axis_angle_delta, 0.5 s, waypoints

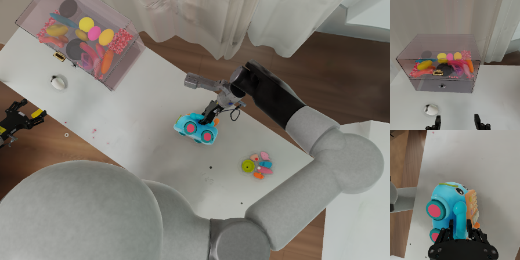R 318 -132 157, -34 44 -83, 87 -19 -45, 27. L 265 427 256, 75 -32 -57, -40 -92 0, 69. Camera 167 -120 1123, 11 1 -99, 12 -99 0

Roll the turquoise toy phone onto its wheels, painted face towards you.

right position: -1.5 -0.3 1.6; rotation: 0.37 -0.77 0.52 21.2; gripper: 0.0
